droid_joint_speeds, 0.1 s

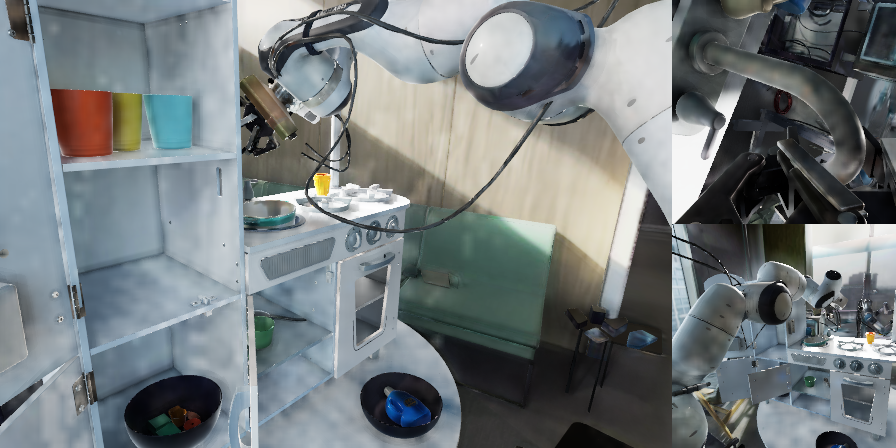R joints -8 39 10 -64 30 144 31, 900 34 586, 66 38 -65, 48 44 76, 45. Camera 46 472 672, 72 -64 -27, -66 -75 4

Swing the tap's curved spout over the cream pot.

[0.07, -0.33, -0.15, -0.45, 0.21, 0.05, 0.99, 0.49]
